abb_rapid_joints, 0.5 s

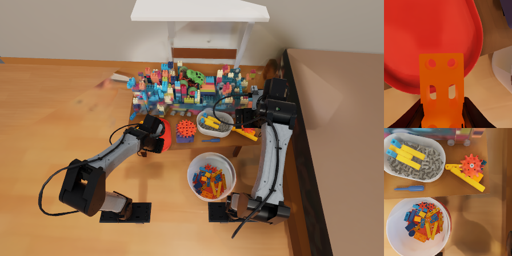R joints -12 77 98 -84 -6 -12, 275 -272 609, 48 0 -88, 1 -100 1, 98. L joints -23 83 51 -39 -1 -9, 280 112 373, 30 -11 -95, -25 -97 3, 30. Camera -122 -49 1233, 50 -1 -86, -1 -100 0
T_ROB_R: MoveAbsJ [-12.2,76.7,98.0,-83.7,-5.9,-11.8], vmax, fine, tool0;
T_ROB_R: g_MoveTo 98.2;
T_ROB_L: MoveAbsJ [-23.3,82.8,50.5,-39.1,-1.2,-8.9], vmax, fine, tool0;
T_ROB_L: g_MoveTo 29.7;

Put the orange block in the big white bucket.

T_ROB_L: MoveAbsJ [-38.2,87.6,54.0,-39.4,-6.7,-24.2], vmax, fine, tool0;
T_ROB_L: g_MoveTo 18.9;
